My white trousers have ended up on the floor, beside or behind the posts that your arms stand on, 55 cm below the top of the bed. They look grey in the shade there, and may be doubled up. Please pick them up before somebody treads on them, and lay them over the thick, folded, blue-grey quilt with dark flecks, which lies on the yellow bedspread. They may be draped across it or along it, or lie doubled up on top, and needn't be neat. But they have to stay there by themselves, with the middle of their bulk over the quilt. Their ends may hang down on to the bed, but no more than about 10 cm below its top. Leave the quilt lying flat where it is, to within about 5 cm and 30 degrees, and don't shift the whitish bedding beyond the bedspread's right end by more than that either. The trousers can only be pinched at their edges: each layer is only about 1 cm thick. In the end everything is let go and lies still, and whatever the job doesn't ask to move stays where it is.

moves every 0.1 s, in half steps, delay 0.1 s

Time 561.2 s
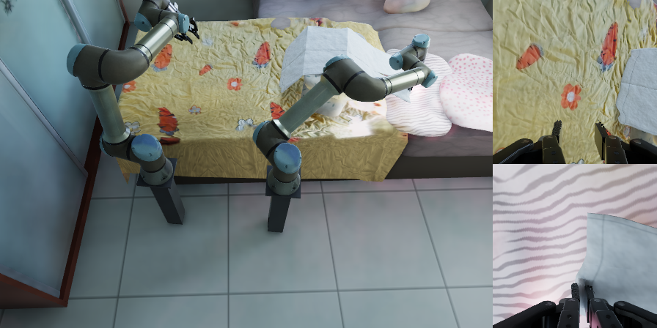C558 R721853586521598498403521508008 L437789604552585507584447513040

hold
R502514500
R504526499
R504532499
R502526500
R500516500
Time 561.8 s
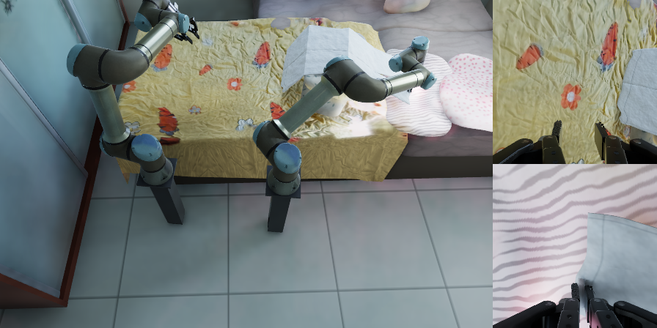C558 R721857586521598498403521508008 L437789604552585507584447513040

R500508500
hold
hold
hold
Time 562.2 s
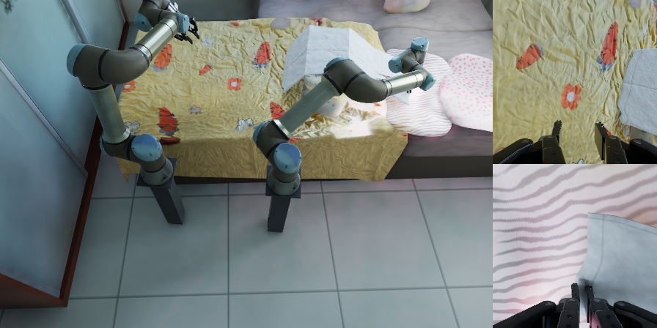C558 R721858586521598498403521508008 L437789604552585507584447513040

R500502500500500500527
R500502500500500500527
R500500500500500500527
R500500500500500500515
